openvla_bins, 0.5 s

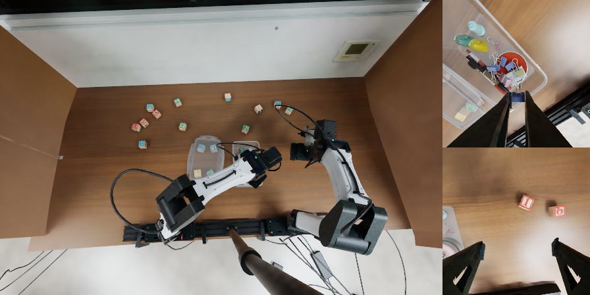R 345 29 843, 3 12 99, 100 9 -4, 95. L 123 120 822, 9 26 96, 73 64 -24, 18. Camera 918, 0 -36 -93

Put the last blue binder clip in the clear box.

128 128 128 129 128 128 255 126 135 146 129 127 128 9
